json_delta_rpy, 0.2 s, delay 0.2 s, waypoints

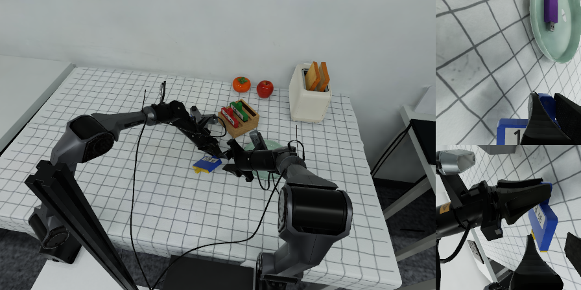R 287 -125 120, 28 74 -61, -36 -51 -78, 37. L 353 -91 66, -9 -65 -76, -47 -64 61, 20. Camera -158 -172 766, 61 9 -78, 16 -99 1

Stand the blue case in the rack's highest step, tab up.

{"right": {"position": {"x": -2.5, "y": -0.6, "z": -5.3}, "rotation": {"roll": -0.3, "pitch": 1.0, "yaw": 0.2}, "grip": 0.39}, "left": {"position": {"x": -0.2, "y": -0.8, "z": -0.5}, "rotation": {"roll": 0.0, "pitch": 0.4, "yaw": -0.7}, "grip": 0.00}}
